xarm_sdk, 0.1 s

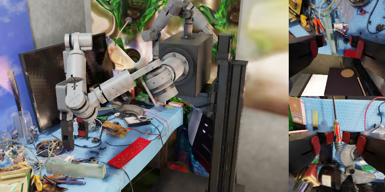R 285 -355 63, 0 0 -100, 0 100 0, 5. L 378 430 151, -2 1 -100, 1 -100 -1, 106. Camera -420 1593 866, 35 -87 -34, -93 -37 0
right.set_servo_cartesian([285.4, -355.0, 63.5, 179.9, 0.0, 179.9])
right.set_gripper_position(43)
left.set_servo_cartesian([378.4, 430.3, 150.6, -179.4, 1.1, 0.4])
left.set_gripper_position(850)

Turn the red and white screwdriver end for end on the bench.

right.set_servo_cartesian([275.4, -353.9, 73.5, 180.1, -0.3, 180.0])
right.set_gripper_position(4)
left.set_servo_cartesian([378.5, 430.2, 150.7, -179.4, 1.1, 0.3])
